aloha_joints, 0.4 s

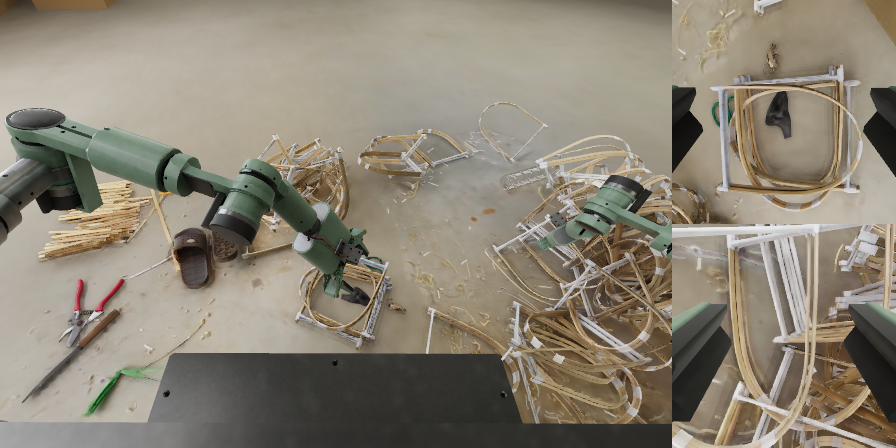R joints 133 -39 -137 -86 28 78 24, 680 -635 200, 52 -44 -73, 18 -78 60, 57. L joints 7 79 1 -102 -64 56 6, 478 -45 318, 11 -45 -89, -86 40 -30, 74. Torso joints 16. Base. Camera 106 0 899, 66 0 -75, 0 -100 0
[0.129, 1.376, 0.012, -1.787, -1.115, 0.974, 0.109, 0.98, 2.319, -0.682, -2.392, -1.505, 0.482, 1.358, 0.411, 0.75, 0.016, 0.000, 0.000, 0.000]

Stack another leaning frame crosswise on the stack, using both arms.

[0.129, 1.377, 0.012, -1.787, -1.115, 0.974, 0.109, 1.00, 2.302, -0.680, -2.424, -1.247, 0.520, 1.120, 0.350, 0.77, 0.016, 0.000, 0.000, 0.000]
